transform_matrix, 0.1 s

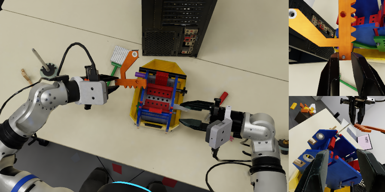R 295 -61 248, -6 98 -21, 67 20 71, 37. L 319 121 249, 59 -65 -48, -78 -31 -54, 16. Camera 81 -28 942, 31 10 -95, 30 -96 0
right matrix: -0.736 0.675 -0.062 0.295 0.099 0.198 0.975 -0.061 0.670 0.711 -0.212 0.248; gripper: 0.037
left matrix: -0.200 -0.781 0.592 0.319 -0.693 -0.314 -0.649 0.121 0.693 -0.540 -0.478 0.249; gripper: 0.016

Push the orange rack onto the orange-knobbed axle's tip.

right matrix: -0.710 0.693 -0.128 0.287 -0.090 0.090 0.992 -0.049 0.699 0.715 -0.002 0.261; gripper: 0.036
left matrix: -0.382 -0.780 0.496 0.296 -0.656 -0.149 -0.740 0.097 0.651 -0.608 -0.455 0.269; gripper: 0.000
